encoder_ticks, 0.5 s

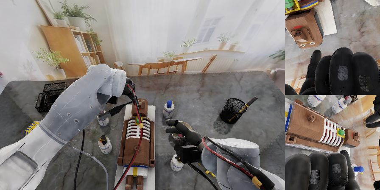R joints -100 -48 70 -135 82 45 -56, 373 -96 213, 67 74 -1, -15 14 98, 59, tips -35 -113 220, -17 -182 209, -6 -114 116, 1 -118 100, 4 -112 83. L joints 45 -75 -45 -80 61 25 -61, 543 37 166, -28 -42 -86, 88 25 -41, 63, tips -39 127 202, -27 205 195, -14 134 98, -5 130 90, 3 129 80. Camera 98 -12 714, 66 -1 -75, -1 -100 0
913,1496,2847,509,2979,2559,1407,59,-35,-113,220,-17,-182,209,-6,-114,116,1,-118,100,4,-112,83,2562,1194,1537,1134,2745,2327,1355,63,-39,127,202,-27,205,195,-14,134,98,-5,130,90,3,129,80

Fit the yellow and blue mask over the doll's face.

913,1496,2847,509,2979,2559,1407,60,-35,-113,220,-17,-182,209,-6,-114,116,1,-118,100,4,-112,83,2614,1347,1524,1004,2727,2219,1380,64,-38,127,202,-27,205,195,-13,134,98,-5,130,90,3,129,80
